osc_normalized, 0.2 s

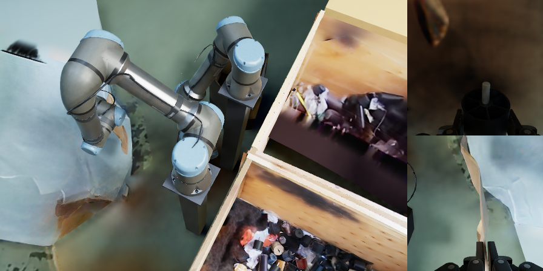R -573 -49 731, -22 40 -89, -94 -34 8, 7. L -197 226 59, 22 26 -94, -97 13 -19, 48. Camera 238 -588 2197, -20 38 -90, 89 46 0

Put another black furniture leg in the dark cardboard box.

[0.000, 0.000, 0.000, 0.000, 0.000, 0.000, 1.00, -0.034, -0.003, 0.035, 0.006, -0.029, -0.039, 0.27]
